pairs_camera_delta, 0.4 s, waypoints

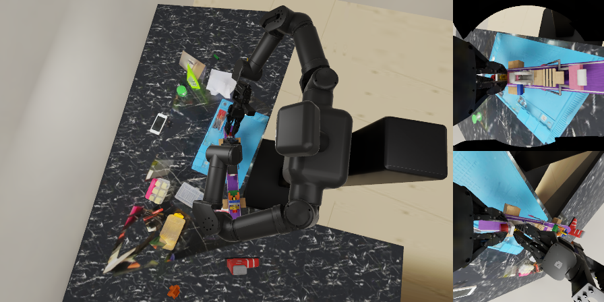R 16 -96 1208, -24 82 52, -88 4 -47, 28. L 20 -49 1195, -2 -20 98, -100 7 0, 19. Camera 1259, 0 -19 -98

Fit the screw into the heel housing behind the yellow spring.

R: position x=+0 y=+3 z=-2 rotation rx=+0.9 ry=+13.4 rz=-2.9 grip=-11 | L: position x=+0 y=+0 z=+0 rotation rx=+0.0 ry=-0.1 rz=+0.0 grip=-7
